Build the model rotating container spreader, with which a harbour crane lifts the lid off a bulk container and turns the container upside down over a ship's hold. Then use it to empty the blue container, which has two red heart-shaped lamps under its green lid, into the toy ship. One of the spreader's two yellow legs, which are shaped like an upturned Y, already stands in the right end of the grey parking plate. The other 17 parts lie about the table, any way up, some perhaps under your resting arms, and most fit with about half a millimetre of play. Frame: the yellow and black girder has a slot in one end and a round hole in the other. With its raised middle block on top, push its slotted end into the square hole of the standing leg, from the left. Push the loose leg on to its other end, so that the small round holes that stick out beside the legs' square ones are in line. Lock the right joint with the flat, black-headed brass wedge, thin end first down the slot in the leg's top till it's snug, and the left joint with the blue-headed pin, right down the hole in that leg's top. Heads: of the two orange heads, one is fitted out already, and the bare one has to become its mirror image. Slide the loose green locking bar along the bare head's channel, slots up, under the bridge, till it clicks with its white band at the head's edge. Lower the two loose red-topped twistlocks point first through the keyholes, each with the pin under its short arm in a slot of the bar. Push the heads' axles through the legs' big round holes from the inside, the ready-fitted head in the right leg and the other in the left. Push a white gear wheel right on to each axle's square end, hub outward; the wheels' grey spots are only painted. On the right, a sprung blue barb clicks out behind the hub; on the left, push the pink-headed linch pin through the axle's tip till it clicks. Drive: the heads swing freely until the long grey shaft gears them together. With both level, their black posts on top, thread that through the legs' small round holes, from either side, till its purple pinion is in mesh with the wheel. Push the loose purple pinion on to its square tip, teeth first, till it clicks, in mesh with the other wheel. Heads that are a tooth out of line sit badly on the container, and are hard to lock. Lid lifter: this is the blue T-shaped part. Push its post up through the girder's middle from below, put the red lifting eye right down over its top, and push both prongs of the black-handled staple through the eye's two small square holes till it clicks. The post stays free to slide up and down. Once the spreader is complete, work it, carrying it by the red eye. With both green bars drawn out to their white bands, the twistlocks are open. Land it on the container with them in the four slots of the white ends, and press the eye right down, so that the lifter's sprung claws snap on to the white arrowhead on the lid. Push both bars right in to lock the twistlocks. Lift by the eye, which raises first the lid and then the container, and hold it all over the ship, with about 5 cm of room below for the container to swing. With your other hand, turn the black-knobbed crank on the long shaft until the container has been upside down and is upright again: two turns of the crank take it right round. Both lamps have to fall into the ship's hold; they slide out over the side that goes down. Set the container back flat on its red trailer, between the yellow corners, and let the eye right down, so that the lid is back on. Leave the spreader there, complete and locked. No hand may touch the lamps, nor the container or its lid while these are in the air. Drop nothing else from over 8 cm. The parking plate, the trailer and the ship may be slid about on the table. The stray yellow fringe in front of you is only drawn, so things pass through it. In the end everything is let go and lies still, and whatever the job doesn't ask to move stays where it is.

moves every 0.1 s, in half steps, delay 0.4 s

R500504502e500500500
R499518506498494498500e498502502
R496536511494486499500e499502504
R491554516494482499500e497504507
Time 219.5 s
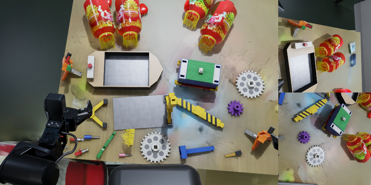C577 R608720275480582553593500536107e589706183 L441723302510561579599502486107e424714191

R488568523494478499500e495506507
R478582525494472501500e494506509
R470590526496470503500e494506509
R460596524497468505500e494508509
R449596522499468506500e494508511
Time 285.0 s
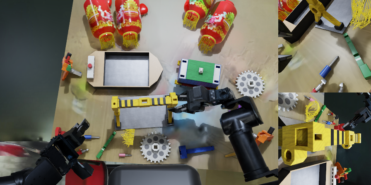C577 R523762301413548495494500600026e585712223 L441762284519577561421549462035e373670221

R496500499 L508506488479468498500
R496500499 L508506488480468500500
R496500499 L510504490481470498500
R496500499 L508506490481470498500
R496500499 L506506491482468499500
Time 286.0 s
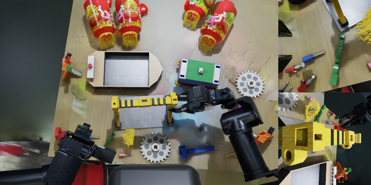C577 R523762301413548495494500600026e585712223 L442767277492594533457526413035e382685227

R496500499 L504502499490484500500
R496500499 L501504494484476501500e523524504
R496500499 L504502501492484500500e518520499
R496500499 L504504497494486499500
R496500499 L500504492488482500500
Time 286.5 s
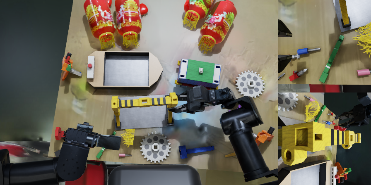C577 R523762301413548495494500600026e585712223 L443768275487598515480512403035e388692231

R496500499 L502502498492488500500
R496500499 L501500506
R496500499
R496500499
R496500499
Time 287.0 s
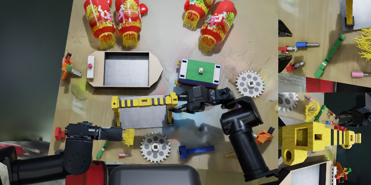C577 R523762301413548495494500600026e585712223 L443769272485599500498500400035e392696232

R496500499
R496500499
R496500499
R496500499
R496500499
R496500499
R496500499
R496500499
R496500499 L498516500
R496500499 L494534501
R496500499 L491542496500498500500
R496500499 L491544496500496498500
R496500499 L495540493
R496500499 L493536495
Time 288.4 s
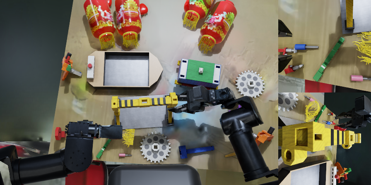C577 R523762301413548495494500600026e585712223 L443770274486599501498501400035e393696232

R496500499 L495534495
R496500499 L493534495e510516480
R496500499 L497524494e509514482
R496500499 L497516494
R496500499 L498512498
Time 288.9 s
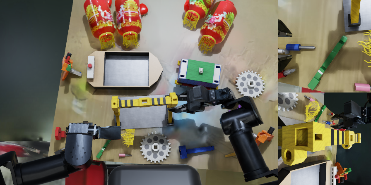C577 R523762301413548495494500600026e585712223 L441781274487599501500501400035e394699228

R496500499 L498512498
R496500499 L499506496500500500465
R496500499 L499502496500500500465
R496500499 L499500496498500500477
R496500499 L500500498498500500486
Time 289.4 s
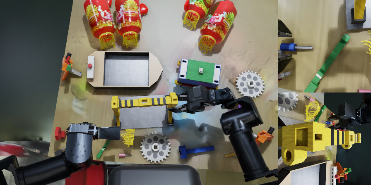C577 R523762301413548495494500600026e585712223 L441786274486599501500501400035e396701226

R496500499 L500500498500500500486
R496500499 L500502498500500500486
R496500499 L500490498
R496500499 L500480498
R496500499 L498464498
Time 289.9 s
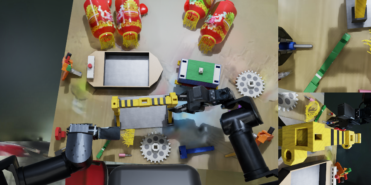C577 R523762301413548495494500600026e585712223 L441786273486599500500500400015e396701226

R496500499 L498456498
R496500499 L498452500
R496500499 L498450500
R496500499 L498470500
R496500499 L500490500
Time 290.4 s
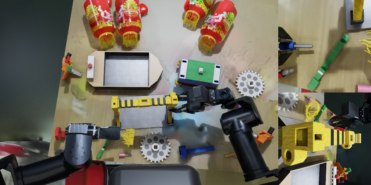C577 R523762301413548495494500600026e585712223 L441781273487599500500500400015e395700226

R496500499 L497500496
R496500499
R496500499
R496500499
R496500499
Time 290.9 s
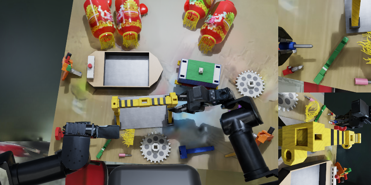C577 R523762301413548495494500600026e585712223 L441774274487599501500501400015e392697228

R496500499
R496500499
R496500499
R496500499
R496500499
R496500499
R496500499 L503486504504506501490
R496500499 L507472507511512504490
R496500499 L512456510519520504490
R496500499 L514448511523528504490
R496500499 L514448511524530506490
R496500499 L516450511524530506490
R496500499 L518456511522530506490
R496500499 L515456513524528506490
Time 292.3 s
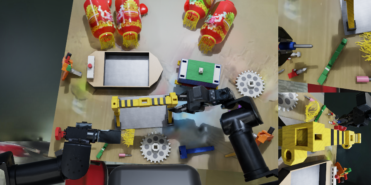C577 R523762301413548495494500600026e585712223 L442767275485598512489511401015e390695228

R496500499 L515458513524528506490
R496500499 L514460511524530506490
R496500499 L517462513525530505490
R496500499 L514462511524528508490
R496500499 L514464511524528508490
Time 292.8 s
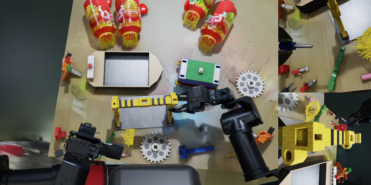C577 R523762301413548495494500600026e585712223 L446756278486593535466529410015e386691228

R496500499 L515464513524528506490
R496500499 L514466511524528506490
R496500499 L514466511526528507490
R496500499 L514468511524528508490
R496500499 L514470511524530506490
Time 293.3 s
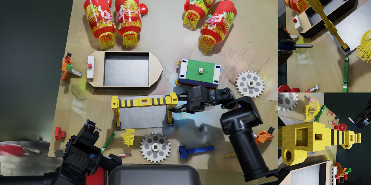C577 R523762301413548495494500600026e585712223 L450746282493581558443544431015e382686225

R496500499 L515468513524530506490
R496500499 L512470512524528508490
R496500499 L515468513526528507490
R496500499 L512472512524528508490
R496500499 L512474512524528508490
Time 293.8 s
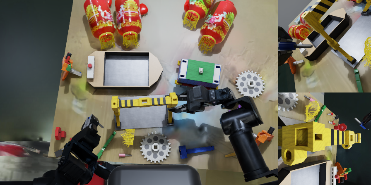C577 R523762301413548495494500600026e585712223 L454737285507566575426554460015e377679223

R496500499 L513474514526528507490
R496500499 L513476514526526507490
R496500499 L511476514524526508490
R496500499 L513478514524528508490
R496500499 L511476514526528507490
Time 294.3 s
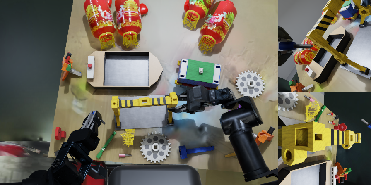C577 R523762301413548495494500600026e585712223 L459729288525549584417555493015e373671221

R496500499 L511476516526528507490
R496500499 L511478516526528507490
R496500499 L512478518526526507490
R496500499 L511480516526526509490
R496500499 L513480516528528509490
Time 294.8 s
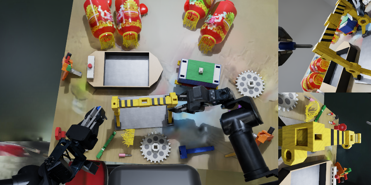C577 R523762301413548495494500600026e585712223 L463722291547530583417548530015e371666220

R496500499 L511484516526528507490
R496500499 L512486518526528507490
R496500499 L514484518528528507490
R496500499 L514486518527526505490
R496500499 L516488517525526505490
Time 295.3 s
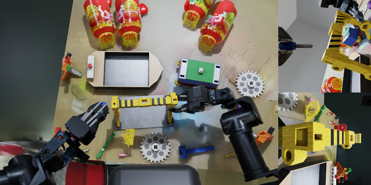C577 R523762301413548495494500600026e585712223 L467717293564516575425534557015e371664221

R496500499 L515494515524526506490
R496500499 L513494516524524506490e511524512
R496500499 L509502515519520504490e512526510
R496500499 L507510513515514503490
R496500499 L506516509511508502490
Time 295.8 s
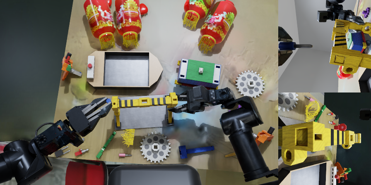C577 R523762301413548495494500600026e585712223 L471714295583504556444514582015e372666224

R496500499 L503516506506504501490
R496500499 L503514504
R496500499 L500512502
R496500499 L502512502
R496500499 L502512500
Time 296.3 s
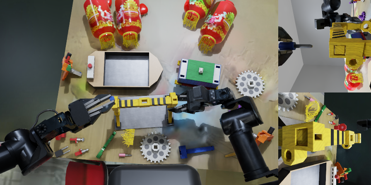C577 R523762301413548495494500600026e585712223 L473716298590500544456500590015e374671227

R496500499 L502512500
R496500499 L502512500
R496500499 L502510500
R496500499 L502506500
R496500499
